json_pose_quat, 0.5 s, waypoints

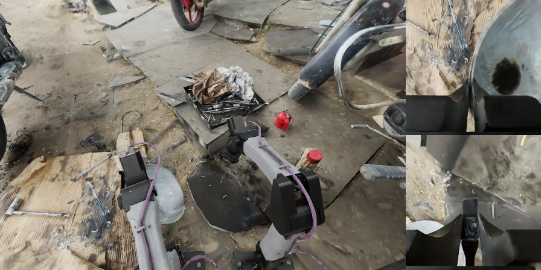R 382 -47 78, 43 10 -90, -47 -83 -32, 24. L 202 325 144, 43 56 -71, 30 -83 -47, 4. Camera -53 64 763, 64 -2 -77, -2 -100 1
{"right": {"position": [0.382, -0.047, 0.078], "rotation": [0.111, -0.935, 0.272, -0.197], "gripper": 0.024}, "left": {"position": [0.202, 0.325, 0.144], "rotation": [0.282, -0.920, -0.086, -0.260], "gripper": 0.004}}

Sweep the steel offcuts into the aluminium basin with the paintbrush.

{"right": {"position": [0.374, -0.006, 0.074], "rotation": [0.123, -0.908, 0.398, -0.044], "gripper": 0.000}, "left": {"position": [0.213, 0.297, 0.158], "rotation": [0.297, -0.921, -0.038, -0.248], "gripper": 0.000}}
